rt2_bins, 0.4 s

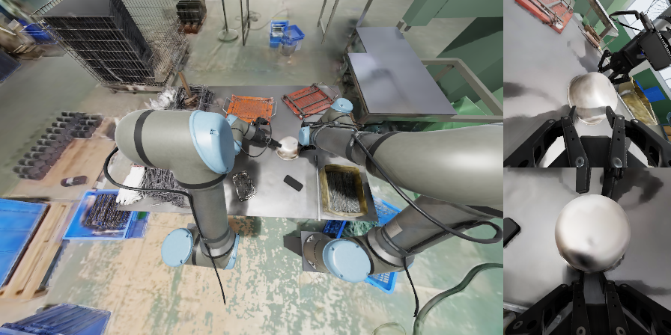R 546 -239 15, -4 29 -96, 99 12 -1, 33. L 535 -87 46, -2 -84 -55, -63 -42 66, 63. Camera 66 6 753, 41 6 -91, 6 -100 -4

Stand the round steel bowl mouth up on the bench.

0 126 125 130 128 128 119 161 129 135 130 130 135 126 91
